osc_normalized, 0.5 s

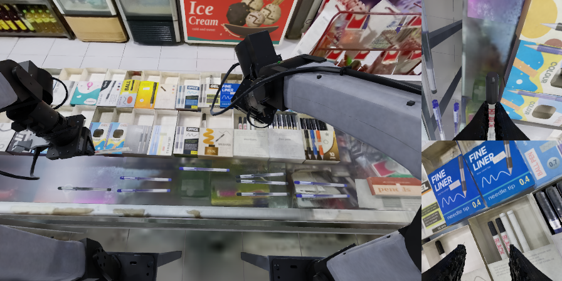R 392 -90 100, 46 1 -89, -45 -86 -24, 43. L 267 322 66, -2 -10 -99, 99 15 -3, 8. Camera 57 7 558, 45 1 -89, 2 -100 0

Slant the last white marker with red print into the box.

[-0.020, 0.059, 0.043, 0.157, -0.064, -0.239, -0.08, 0.164, -0.332, 0.047, 0.005, -0.002, -0.044, 0.97]
